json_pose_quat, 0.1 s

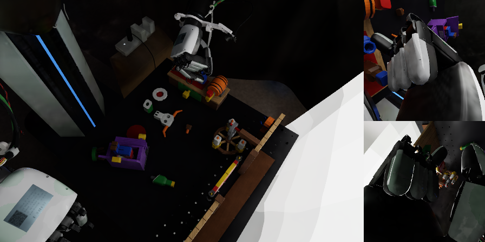R 429 -281 215, -1 42 -91, -100 -2 0, 23, tips 38 96 69, 40 48 74, 24 75 5, 40 72 -8, 55 71 -20. L 404 198 85, 35 0 -94, -2 -100 -1, 14, tips 19 -92 79, 18 -51 80, 14 -73 18, 31 -74 7, 48 -74 -3. Camera 628 -214 665, -28 38 -88, 80 59 0
{"right": {"position": [0.429, -0.281, 0.215], "rotation": [0.152, -0.698, 0.683, 0.152], "gripper": 0.023, "thumb": [0.038, 0.096, 0.069], "index": [0.040, 0.048, 0.074], "middle": [0.024, 0.075, 0.005], "ring": [0.040, 0.072, -0.008], "little": [0.055, 0.071, -0.020]}, "left": {"position": [0.404, 0.198, 0.085], "rotation": [0.002, -0.984, 0.009, -0.179], "gripper": 0.014, "thumb": [0.019, -0.092, 0.079], "index": [0.018, -0.051, 0.080], "middle": [0.014, -0.073, 0.018], "ring": [0.031, -0.074, 0.007], "little": [0.048, -0.074, -0.003]}}

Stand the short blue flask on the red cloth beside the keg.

{"right": {"position": [0.429, -0.280, 0.216], "rotation": [0.152, -0.698, 0.683, 0.153], "gripper": 0.028, "thumb": [0.038, 0.095, 0.069]}, "left": {"position": [0.403, 0.197, 0.077], "rotation": [0.006, -0.984, 0.008, -0.178], "gripper": 0.000}}
